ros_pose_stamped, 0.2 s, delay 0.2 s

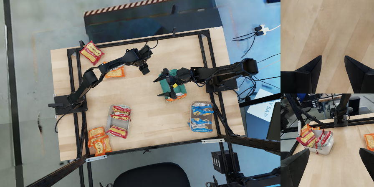R -18 -54 252, -16 91 -37, 98 10 -18, 79. L 193 -1 65, 11 -27 -96, -93 -38 0, 35. Camera -209 74 1448, 15 -2 -99, -15 -99 0
right_pose: {position: {x: -0.0176, y: -0.0543, z: 0.2518}, orientation: {x: -0.593, y: -0.579, z: -0.318, w: 0.461}}
right_gripper: {position: 0.0788}
left_pose: {position: {x: 0.1927, y: -0.0008, z: 0.0646}, orientation: {x: 0.821, y: -0.551, z: 0.122, w: 0.083}}
left_gripper: {position: 0.0354}

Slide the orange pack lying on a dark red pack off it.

right_pose: {position: {x: -0.0176, y: -0.0542, z: 0.2518}, orientation: {x: -0.593, y: -0.578, z: -0.318, w: 0.461}}
right_gripper: {position: 0.0797}
left_pose: {position: {x: 0.1927, y: 0.0125, z: 0.0872}, orientation: {x: 0.820, y: -0.553, z: 0.122, w: 0.085}}
left_gripper: {position: 0.0350}
